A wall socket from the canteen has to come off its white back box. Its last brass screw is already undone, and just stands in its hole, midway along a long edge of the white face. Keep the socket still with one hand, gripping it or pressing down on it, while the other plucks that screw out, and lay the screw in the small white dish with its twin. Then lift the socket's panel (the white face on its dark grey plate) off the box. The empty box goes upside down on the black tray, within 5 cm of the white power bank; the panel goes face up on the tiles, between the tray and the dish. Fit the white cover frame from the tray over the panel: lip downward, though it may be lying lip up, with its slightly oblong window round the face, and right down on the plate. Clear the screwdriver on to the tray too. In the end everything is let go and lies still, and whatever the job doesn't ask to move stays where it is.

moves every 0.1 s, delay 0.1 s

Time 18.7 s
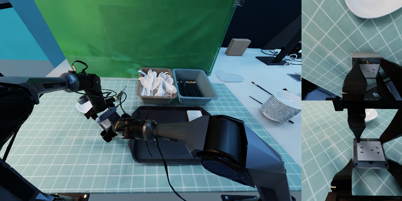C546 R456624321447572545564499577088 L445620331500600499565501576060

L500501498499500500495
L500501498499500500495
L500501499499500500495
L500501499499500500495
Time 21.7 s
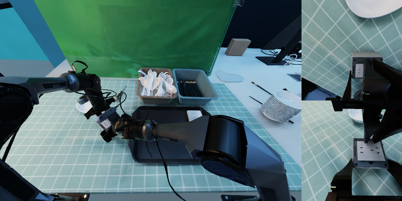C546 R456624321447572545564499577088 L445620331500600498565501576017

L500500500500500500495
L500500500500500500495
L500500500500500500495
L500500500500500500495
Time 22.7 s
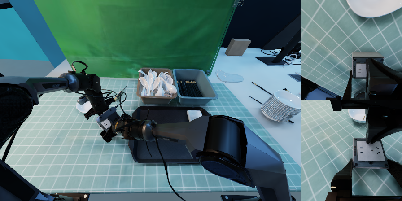C546 R456624321447572545564499577088 L445620331500600498565502576004

hold
L500498501
L500496500
L500494500
L500492500
L500490500
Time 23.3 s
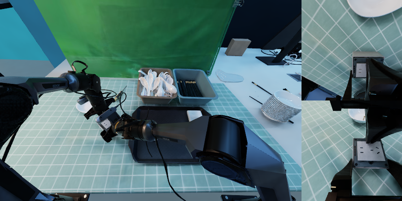C546 R456624321447572545564499577088 L445620330500600497565502576005

L500489502
L501487504
L501485505
L502483505503500500500
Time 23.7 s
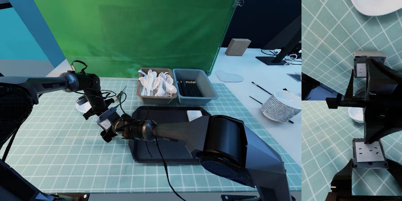C546 R456624321447572545564499577088 L444620329500600495565504576005

L502482506504500500500
L502482507504500499500
L503481507505500499500
L503480508505500499500
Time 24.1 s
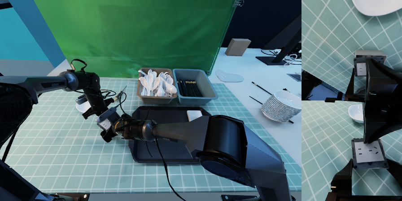C546 R456624321447572545564499577088 L444619329499600493565506576005

L502479508505500499500
L502477509505500499500
L502476509505500499500
L502478509506500499500
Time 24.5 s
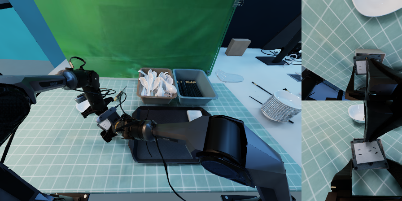C546 R456624321447572545564499577088 L444616328499600492565507576005

L502478509506500499500
L502478510506500499500
L502477510506500499500
L502478510506500499500
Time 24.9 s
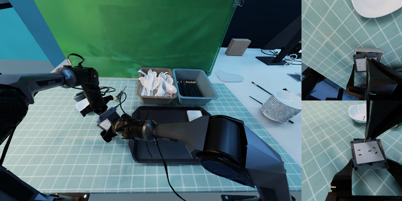C546 R456624321447572545564499577088 L444614328499600492565507576005

L502481510506500499500
L502484510506500499500
L502485510506500499500
L502485509507500499500
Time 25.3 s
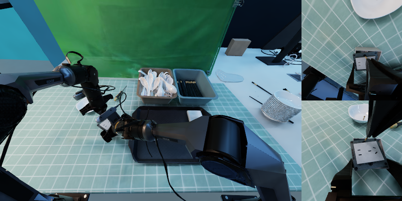C546 R456624321447572545564499577088 L444612329499600492565507576005

L502486509506500499500
L502488508505500500500
L501493506504500500500
L501497503
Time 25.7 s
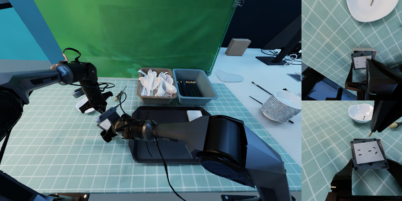C546 R456624321447572545564499577088 L444609330499600496565503576005

hold
hold
hold
hold
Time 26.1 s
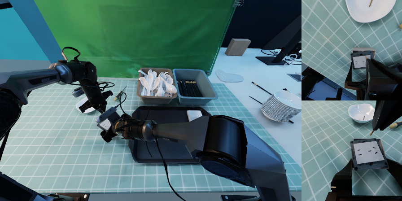C546 R456624321447572545564499577088 L445609331500600497565503576005

hold
hold
R500500500500500500514 L494502504506504504500
R500500500500500500513 L488502508511508507500
R503493498500500500508 L482503511515512510500
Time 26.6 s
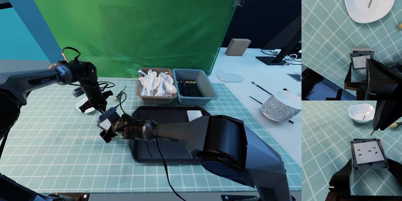C546 R456624321447572545564499577096 L444609331498600500566501575005

R505486495 L479504512516514512500
R507480494 L479505513517516513500
R507476494 L479504514517517513500
R507475493 L479504515516517512500
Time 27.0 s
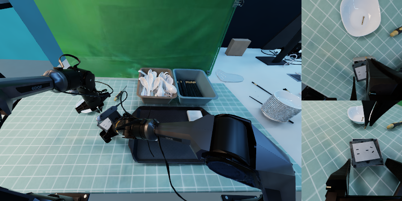C546 R458621321448572545565499576099 L438610335488597519575497566005

R507476492 L478503516516518512500
R508476491 L477503516515518511500
R508475490 L475503516515518511500
R517473489496502501500 L476503516514518510500
